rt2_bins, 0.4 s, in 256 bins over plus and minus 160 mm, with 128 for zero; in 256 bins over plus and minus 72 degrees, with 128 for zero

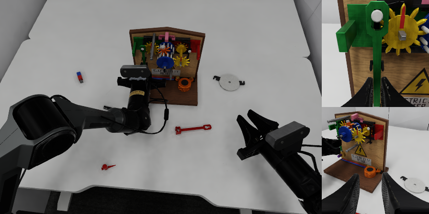R 285 -220 218, 84 51 -17, 52 -86 -1, 23. L 489 60 129, 98 5 -17, 5 -100 1, 7. Camera 16 -43 702, 50 5 -87, 10 -99 0

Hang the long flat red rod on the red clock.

0 128 128 128 128 128 128 193 128 128 128 128 128 128 255
